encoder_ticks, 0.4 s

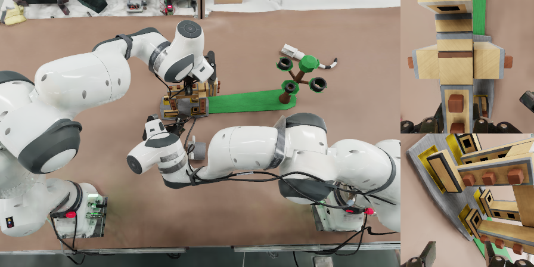R joints 81 53 -3 -73 -45 99 41, 305 87 86, 66 -40 -63, 54 -34 77, 60. L joints -75 23 28 -107 -7 128 43, 424 75 166, 3 11 -99, -100 -6 -3, 31. Camera -94 18 1032, 35 1 -94, -1 -100 -1
2967,2648,2013,1218,1532,3174,2518,60,1189,2312,2368,834,1974,3507,2532,31

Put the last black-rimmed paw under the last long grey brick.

2968,2648,2013,1218,1532,3174,2518,60,1186,2312,2369,821,1984,3522,2521,0
